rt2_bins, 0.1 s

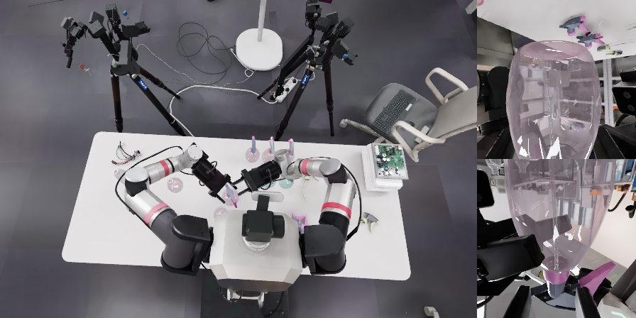R 223 67 324, -52 85 3, -85 -52 0, 39. L 207 105 275, -55 -72 -42, 79 -61 1, 69. Camera -6 52 1386, 32 2 -95, 5 -100 0

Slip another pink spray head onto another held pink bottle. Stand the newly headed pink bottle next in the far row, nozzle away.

0 130 125 131 128 128 128 145 128 128 128 128 128 128 171
